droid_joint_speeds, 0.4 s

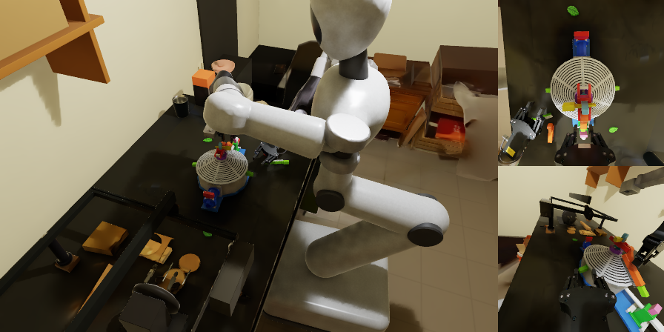R joints 45 67 -106 -114 24 -26 -14, 279 -40 99, 43 88 -21, 89 -38 24, 35. L joints -100 0 111 -69 123 -59 46, 422 -63 153, 0 -6 -100, 100 2 0, 29. Camera 44 879 976, 21 -69 -69, -96 -29 0

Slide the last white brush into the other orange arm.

[0.36, 0.15, 0.04, 0.07, -0.38, 0.06, 0.72, 0.50, -0.16, 0.26, -0.12, -0.32, -0.30, 0.12, -0.44, 0.57]
